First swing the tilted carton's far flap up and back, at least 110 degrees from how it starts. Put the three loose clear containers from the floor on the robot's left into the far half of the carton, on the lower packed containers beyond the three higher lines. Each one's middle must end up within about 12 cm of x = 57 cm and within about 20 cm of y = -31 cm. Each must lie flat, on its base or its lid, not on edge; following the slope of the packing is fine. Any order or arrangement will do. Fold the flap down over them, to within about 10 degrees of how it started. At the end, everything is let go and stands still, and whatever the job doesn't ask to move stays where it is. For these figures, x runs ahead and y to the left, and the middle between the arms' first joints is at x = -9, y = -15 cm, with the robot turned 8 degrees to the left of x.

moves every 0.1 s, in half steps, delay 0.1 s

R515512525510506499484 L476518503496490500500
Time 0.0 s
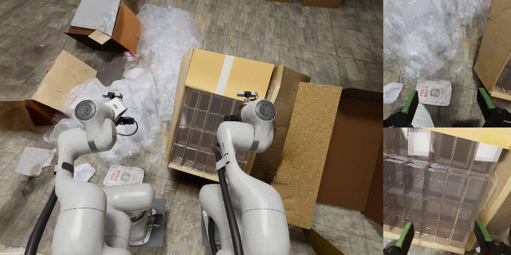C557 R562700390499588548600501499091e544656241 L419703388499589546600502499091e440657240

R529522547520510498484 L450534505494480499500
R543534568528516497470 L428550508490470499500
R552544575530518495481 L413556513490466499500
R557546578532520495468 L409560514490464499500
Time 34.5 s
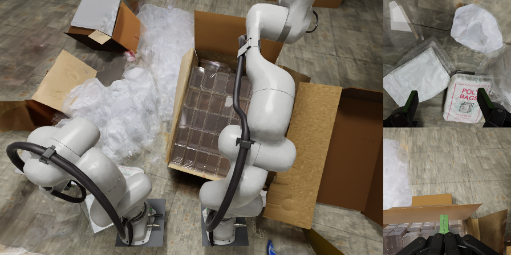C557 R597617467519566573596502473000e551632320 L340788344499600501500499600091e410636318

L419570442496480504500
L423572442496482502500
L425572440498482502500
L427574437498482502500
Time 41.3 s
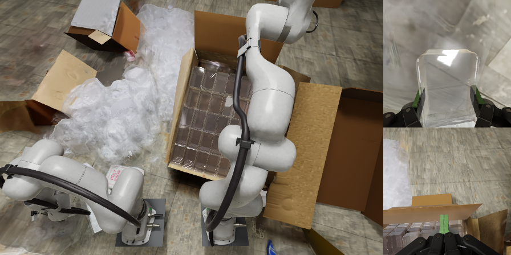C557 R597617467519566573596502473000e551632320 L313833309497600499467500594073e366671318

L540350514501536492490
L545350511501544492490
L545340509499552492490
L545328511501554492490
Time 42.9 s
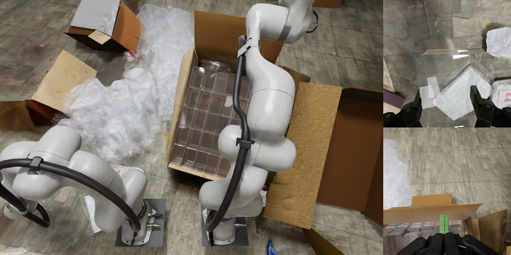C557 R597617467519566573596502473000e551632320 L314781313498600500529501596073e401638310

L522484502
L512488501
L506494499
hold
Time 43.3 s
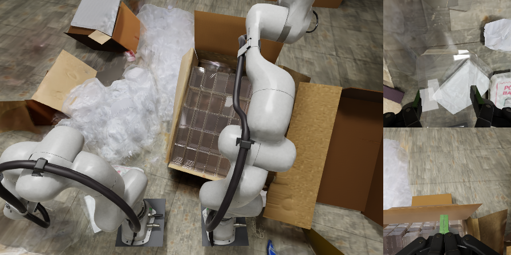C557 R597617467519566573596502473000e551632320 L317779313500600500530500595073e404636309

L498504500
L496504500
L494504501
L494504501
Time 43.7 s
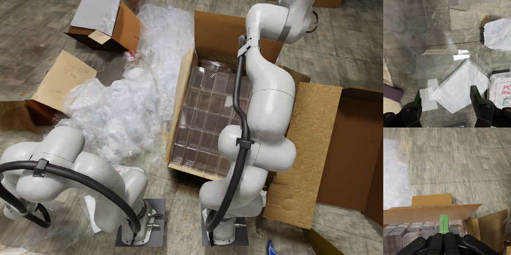C557 R597617467519566573596502473000e551632320 L318779313500600500529500596073e405636308

L494504499
L494504499
L494504499
L494504499
L512478537500508502490
L530450575500516502490
L550424607502524502490
L568404625504528504490
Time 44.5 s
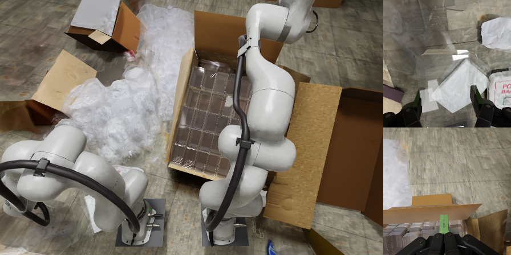C557 R597617467519566573596502473000e551632320 L319777318500600498533501594073e407635308

L582394624506528503490
L593392617506528503490
L598394608507530505490
L602398604507530505490
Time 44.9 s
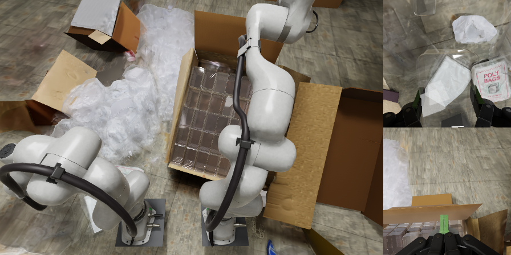C557 R597617467519566573596502473000e551632320 L326765336499600499545501589073e418632306

L605400599507530505490
L607402597507530505490
L607404595507532505490
L609404593507532507490
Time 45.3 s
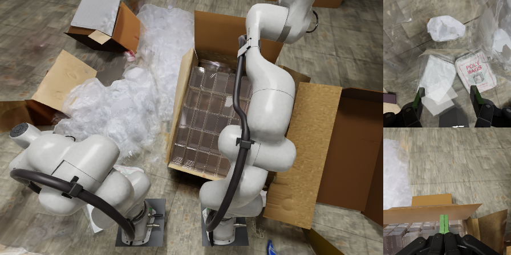C557 R597617467519566573596502473000e551632320 L340749355497600502560500580073e432630298

L608406589507532507490
L610406589507532507490
L612408587509532505490
L612408589509534505490
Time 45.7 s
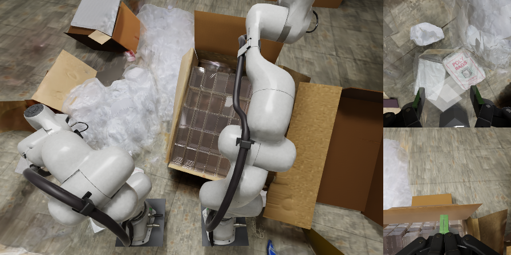C557 R597617467519566573596502473000e551632320 L352737369494600504572501570073e440631291

L612406589510532503490
L612404590510532503490
L612402590510532501490
L612402590510534501490
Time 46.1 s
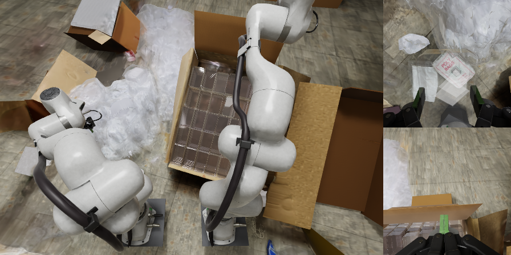C557 R597617467519566573596502473000e551632320 L368724382491599509582502557073e446632285

L612406590512534501490
L612408589512534501490
L603426579510530499490
L594442568508528499490
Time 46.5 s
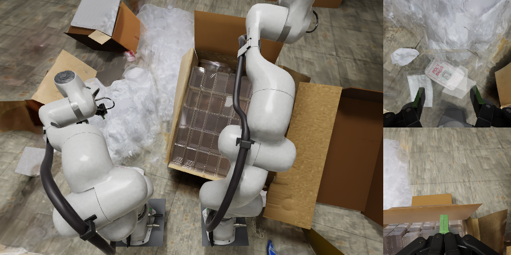C557 R597617467519566573596502473000e551632320 L386709398490598516591503541073e447633281

L585456561506526497490
L583468559506524497490
L585476561506524497490
L587482563508526495490
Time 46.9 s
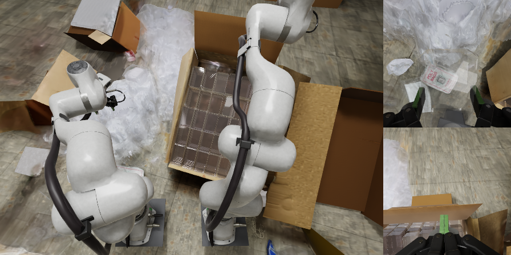C557 R597617467519566573596502473000e551632320 L398703406490597520595503531073e447633280

L588488567508526495490
L588492569508526497490
L586494571510526497490
L588496573510526497490
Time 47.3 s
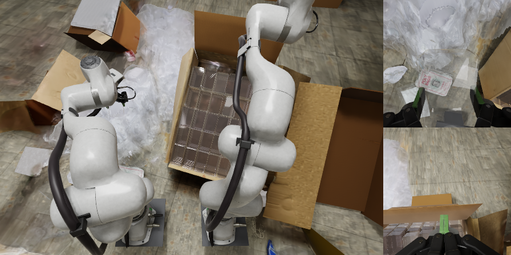C557 R597617467519566573596502473000e551632320 L411701413492597523598503521073e446633281

L590496573512524497490
L590496573512524497490
L592496571512524497490
L594498566512524497490
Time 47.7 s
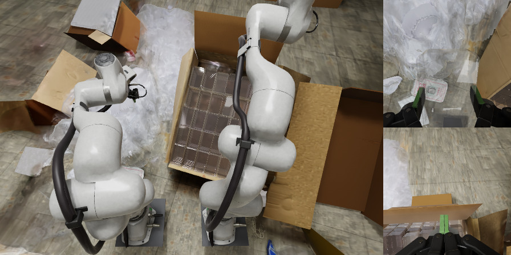C557 R597617467519566573596502473000e551632320 L423701420494596526599503511073e445632284

L595498564512524497490
L597498562512522495490
L599496560512522495490
L599496558512522495490
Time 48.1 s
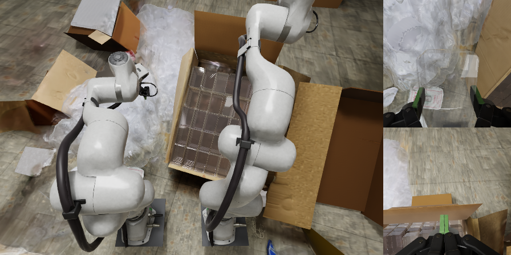C557 R597617467519566573596502473000e551632320 L437701427497595530600503501073e444632287

L601496556510520495490
L602498553510520495490
L604498553510520495490
L606498549511518493490
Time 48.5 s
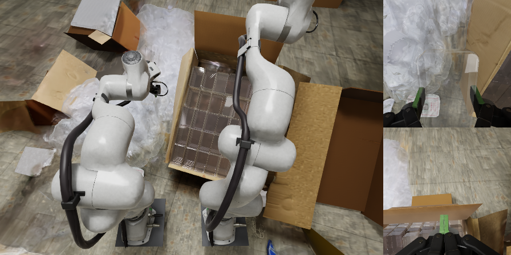C557 R597617467519566573596502473000e551632320 L450701432499594534600504491073e444631290

L608498547511518493490
L607498543511516493490
L609498539509516493490
L609498537509516493490
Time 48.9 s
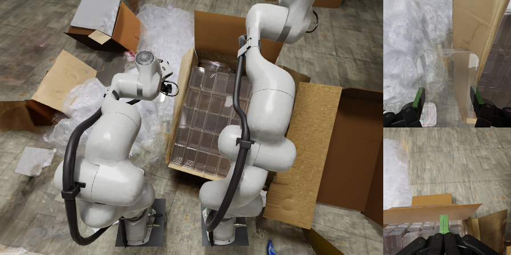C557 R597617467519566573596502473000e551632320 L465701436503593537598504482073e444631294

L608498535509516493490
L608500531511512493490
L607502525511510493490
L605504521512508495490
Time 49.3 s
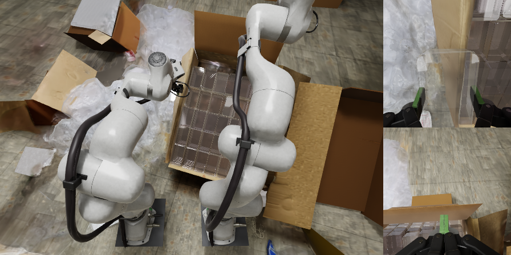C557 R597617467519566573596502473000e551632320 L478701438507592539597503476073e444631297

L604506513512506495490
L604508509512504495490
L603510505513504495490
L603512503513502495490
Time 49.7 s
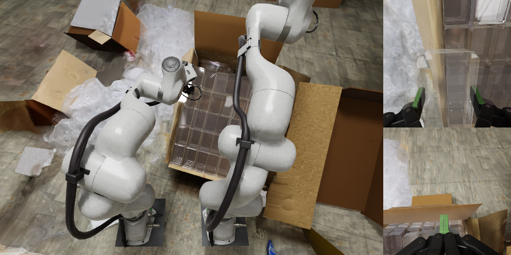C557 R597617467519566573596502473000e551632320 L493702437509590542596503473073e446631299

L602512499513502495490
L602514497513500493490
L602516497511500493490
L602516497511502493490
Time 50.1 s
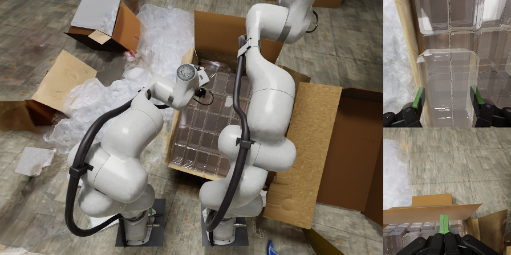C557 R597617467519566573596502473000e551632320 L509704435510587548596504473073e447631301

L602516499511502493490
L602526509511502493490
L599534520511502491490
L596542528509502491490
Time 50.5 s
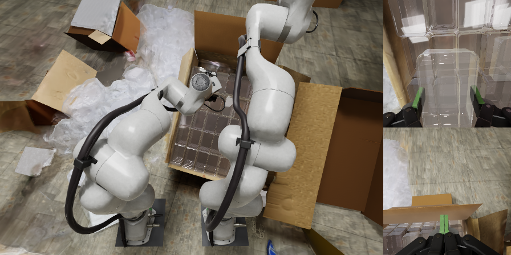C557 R597617467519566573596502473000e551632320 L521707432510585552596505473073e449631304

L581556544505502489490
L568562553503502490490
L559564558501502488490
L550552551499504488490
